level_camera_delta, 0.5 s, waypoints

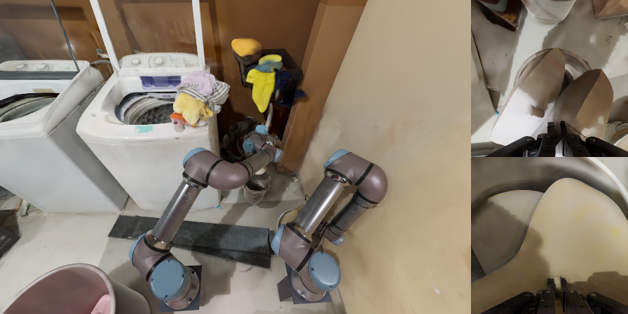R 496 1235 505, 0 100 0, 5 0 100, 9. L 163 970 817, 0 100 -9, 98 -1 -20, 9. Camera 1420, 1 73 68, 100 -1 0

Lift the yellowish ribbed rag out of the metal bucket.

R500500500500500500491 L501493500500500500491
